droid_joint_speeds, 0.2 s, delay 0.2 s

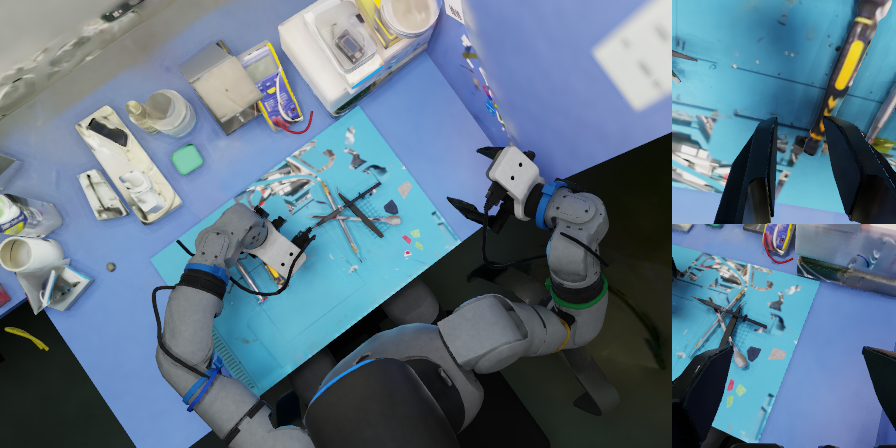R joints 23 -37 -68 -47 23 73 77, 157 -278 192, 73 32 -60, 36 -93 -5, 82. L joints -88 30 -97 27 -3 -25 -69, 265 27 48, -17 -3 -99, -27 96 1, 28. Camera 168 -44 984, 6 -4 -100, -59 -81 0

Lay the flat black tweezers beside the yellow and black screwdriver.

[0.00, 0.00, 0.00, 0.00, 0.00, 0.00, 0.00, 0.00, -0.05, -0.24, 0.09, -0.29, -0.20, 1.21, 0.01, 0.64]
